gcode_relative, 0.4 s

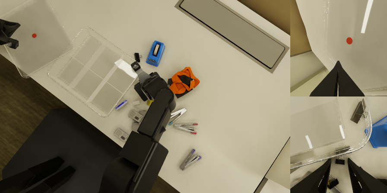R 552 -145 13, 9 30 -95, 96 -27 0, 42. L 431 411 53, 70 0 -71, -71 0 -70, 0. Camera 432 -232 832, 10 7 -99, 60 -80 0

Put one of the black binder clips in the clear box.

T1 G91 G1 X-0.1 Y-1.7 Z3.1 A-0.2 B0.0 C0.0 S12.5
